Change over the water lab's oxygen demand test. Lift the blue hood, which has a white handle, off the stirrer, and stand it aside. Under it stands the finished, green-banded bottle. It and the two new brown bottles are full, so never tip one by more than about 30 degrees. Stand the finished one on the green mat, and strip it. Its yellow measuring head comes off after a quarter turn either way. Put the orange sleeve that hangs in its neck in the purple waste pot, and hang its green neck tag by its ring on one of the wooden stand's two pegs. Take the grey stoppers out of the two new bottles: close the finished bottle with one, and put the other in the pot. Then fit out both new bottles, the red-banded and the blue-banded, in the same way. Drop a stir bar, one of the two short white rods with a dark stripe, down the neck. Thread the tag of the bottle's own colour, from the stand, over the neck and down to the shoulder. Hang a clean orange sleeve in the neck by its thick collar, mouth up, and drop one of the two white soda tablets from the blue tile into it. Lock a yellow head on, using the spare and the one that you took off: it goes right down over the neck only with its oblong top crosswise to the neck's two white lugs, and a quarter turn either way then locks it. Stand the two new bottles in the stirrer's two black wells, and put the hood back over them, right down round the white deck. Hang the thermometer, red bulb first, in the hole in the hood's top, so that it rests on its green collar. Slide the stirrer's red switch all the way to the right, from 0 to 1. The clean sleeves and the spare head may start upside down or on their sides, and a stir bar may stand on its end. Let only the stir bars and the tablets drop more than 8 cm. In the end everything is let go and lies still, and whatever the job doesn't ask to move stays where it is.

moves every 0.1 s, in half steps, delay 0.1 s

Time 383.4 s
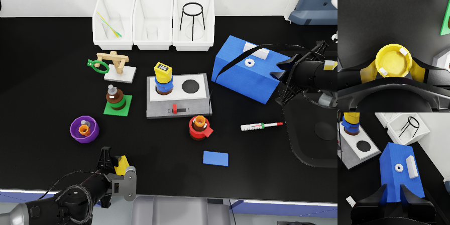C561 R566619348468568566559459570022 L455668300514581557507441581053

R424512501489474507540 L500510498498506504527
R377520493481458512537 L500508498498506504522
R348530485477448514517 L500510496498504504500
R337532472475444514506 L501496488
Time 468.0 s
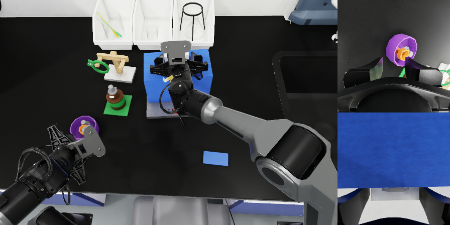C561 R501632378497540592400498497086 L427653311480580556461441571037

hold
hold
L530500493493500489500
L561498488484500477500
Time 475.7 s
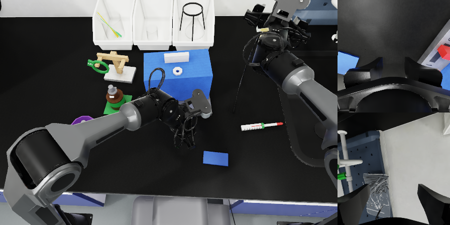C561 R571604386541528587412487545086 L510665327531594514464498593037

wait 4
L525490508499504492500
L549484514501506488500
L586492518499514484500
L610508520495518486500
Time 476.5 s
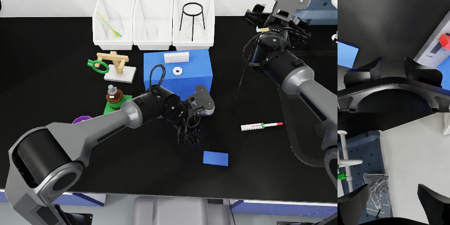C561 R571604386541528587412487545086 L515662329536592514465499594037

L628516517495522490500
L632512512495524492500
L589506504498518496500
L542500498498510498500
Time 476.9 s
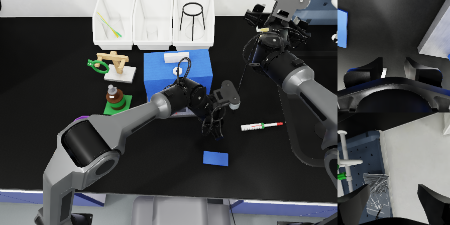C561 R571604386541528587412487545086 L535664333542590508475503597037

L512496497
L504492500
L504490502
L502490502
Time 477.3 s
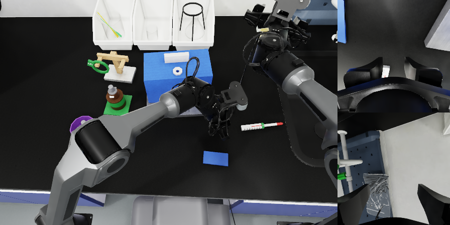C561 R571604386541528587412487545086 L538665332542591506478504597037

L502492502
L502492502
L502492502
L502492502
L502490502
L502492502
L502492500
L500494500
L500494500
L500494500
L505480493501506490500
L511468487502510482500
L543478492501514486500
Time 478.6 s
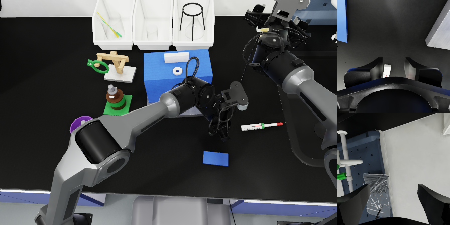C561 R571604386541528587412487545086 L538665331543590505480505598037

L575492505499514492500
L561500509498508496500
L530506497
L508500495
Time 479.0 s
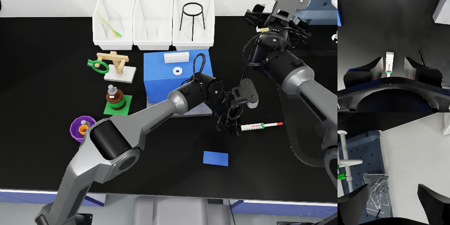C561 R571604386541528587412487545086 L547664332548588502487505599037

L504492498
L504488500
L502490500
L502490500
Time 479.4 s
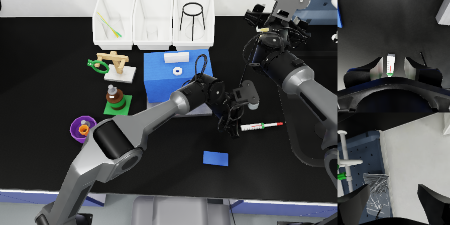C561 R571604386541528587412487545086 L547664332547588501487506599037

L502490500
L504490500
L502490500
L502490500
L502492498
L502492498
L477476494502494500500
L453460490504488500500
L487472489499488494500
L534490493495490488500
L564496500499500492500
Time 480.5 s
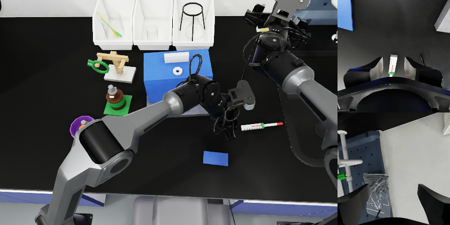C561 R571604386541528587412487545086 L544661330547588502483506598037

L574490501504508496500
L566484498508512499500
L554482499512512501500
L538492501510510501500
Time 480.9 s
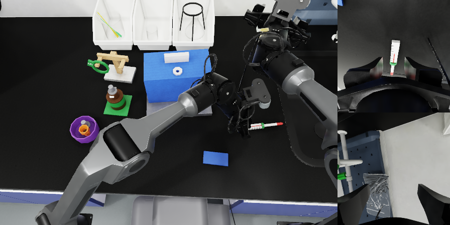C561 R571604386541528587412487545086 L555661330550587502487505599037

L530504503508506501500
L516502503506504499500
L508496503
L504488502
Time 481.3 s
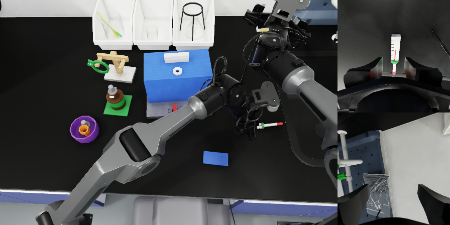C561 R571604386541528587412487545086 L559663330548587502491502600037

L504484502
L504484504
L504484504
L504484502
L504484504
L504484504
L504484502
L504484502
L504486502
L504486502
L504484504
L504484504
L504484504
L504486502
L502486502
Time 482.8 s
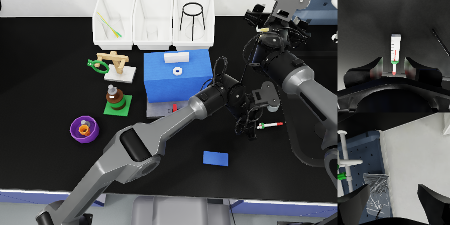C561 R571604386541528587412487545086 L559663331548587503491502600037

L502486502
L504486502
L504486502
L502486502
L504486502
L502486502
L502486502
L502486502
L502486502
L504486502
L502486502
L502486502
L504486502
L504486502
L504486502
L508500503
L514512503504500496500
L514512503504500496500
L516514505503500494500
L514514503503500494500
L514514503503500494500
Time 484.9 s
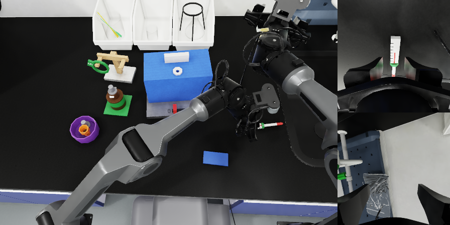C561 R571604386541528587412487545086 L561666331549587503490501600037

L512508501
L512506499
L510506501
L512508501
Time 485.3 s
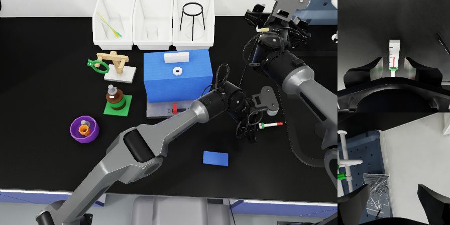C561 R571604386541528587412487545086 L562669331550587504490501600037

L512510501
L510504499
L510496499
L510488501
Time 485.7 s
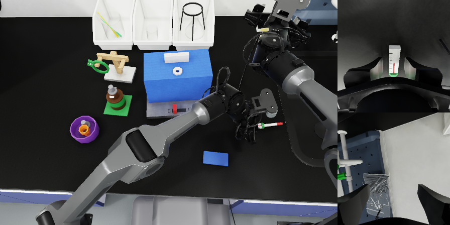C561 R571604386541528587412487545086 L562672331549587504490501600037

L508488499
L508488499
L508488501
L508488501
L508488499
L508486499
L508486501
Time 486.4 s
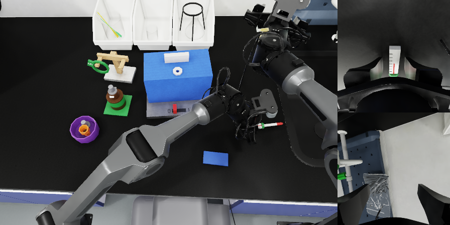C561 R571604386541528587412487545086 L562673331549587504490501600037

L508486501
L508486499
L508486501
L508486501
L508486501502500496464
L508486499502500496464
L506486499502500496479
L506486499502502496486
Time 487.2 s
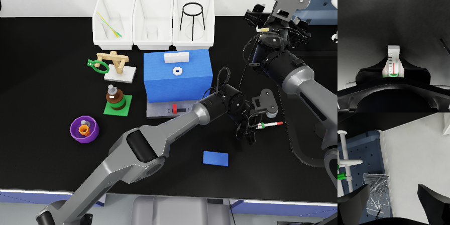C561 R571604386541528587412487545086 L562673331550587504490501600015

L506486499502502496486
L506486499502502496486
L504468500504500498490
L500450502
L498444502
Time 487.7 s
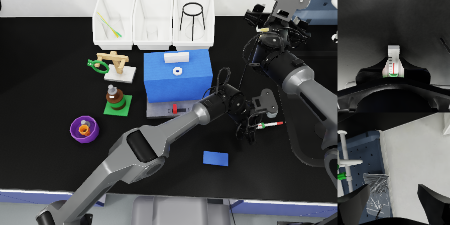C561 R571604386541528587412487545086 L562672331549587504491501600015

L498446502
L498456504
L500464504
L503470506
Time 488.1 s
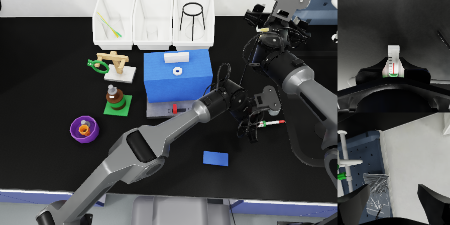C561 R571604386541528587412487545086 L562668331549587503492501600015

L503472506
L503472506
L501476506
L501478506
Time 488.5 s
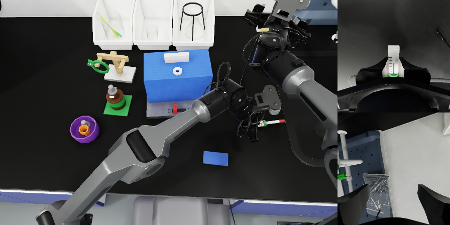C561 R571604386541528587412487545086 L562667331549587504492501600015

L503476506
L502476504
L502476504
L502478504
L501478506
L501478506
L501478506
L502478504
L489468491486490495490
L476456480469484493490
L463456465447472489490
L454460462432462486490
L448468460425454487490
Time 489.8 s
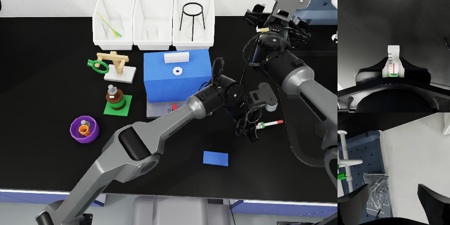C561 R571604386541528587412487545086 L558664327550586493483519597015

L450472456421450489490
L450468458421446489490
L450464458421444491490
L451462464421442491490
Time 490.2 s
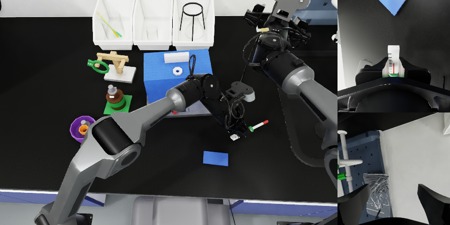C561 R571604386541528587412487545086 L549661320558577474459555573016

L451460466421442493490
L453458470421440493490
L454456474421440493490
L454450478421440493490
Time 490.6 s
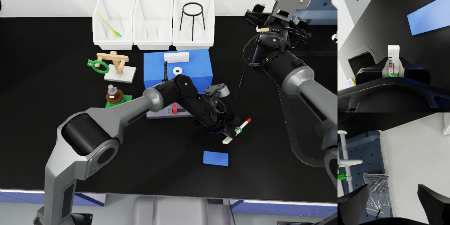C561 R571604386541528587412487545086 L540656318569565470442576530016

L454446482421442493490
L457438488421442491490
L459432492419444489490
L461420495417448487490
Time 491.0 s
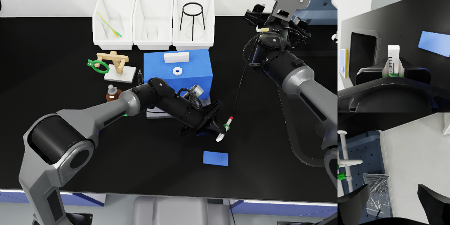C561 R571604386541528587412487545086 L532648318581554475442579480016

L464408499414450486490
L467386513412454484490
L470368523412456482490
L470364541412460486490
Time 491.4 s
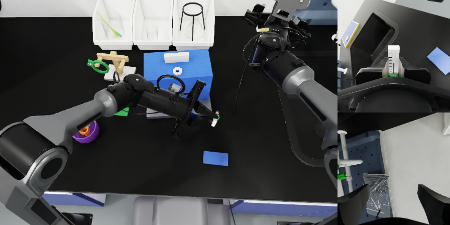C561 R571604386541528587412487545086 L526633323590542486460565435016

L467362555417462489490
L461386578419462497490
L454414594422460505490
L449444603431460510490
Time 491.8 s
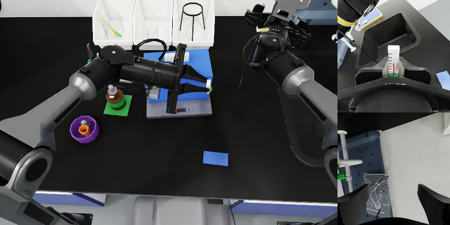C561 R571604386541528587412487545086 L519611337593535498485537408015

L447470607439458512490
L450492593451462510490
L455502582459466510490
L464512567468472507490
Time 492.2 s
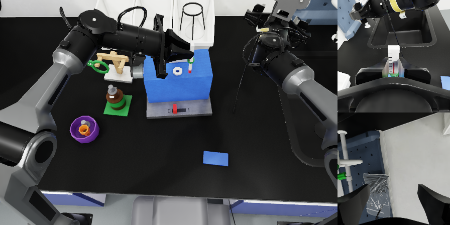C561 R571604386541528587412487545086 L510604355589543513508513401015

L469516559474476504490
L478528544480480502490
L485538533484486499490
L494532521488492497490
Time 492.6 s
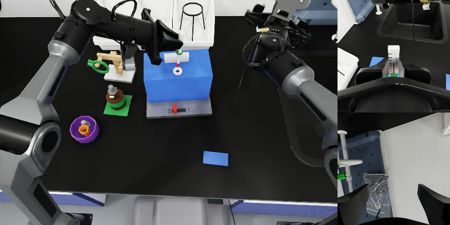C561 R571604386541528587412487545086 L504606363584550520520505402016

L501524514488496497490
L503518508490498495490
L505512506491498495490
L506508503491498493490
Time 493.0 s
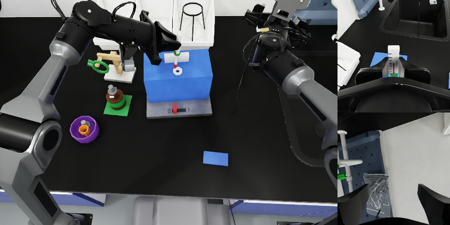C561 R571604386541528587412487545086 L503608365583551521522504403015

L506508503491498493490
L506508501491498495490
L506508501491500495490
L506508501491500493490
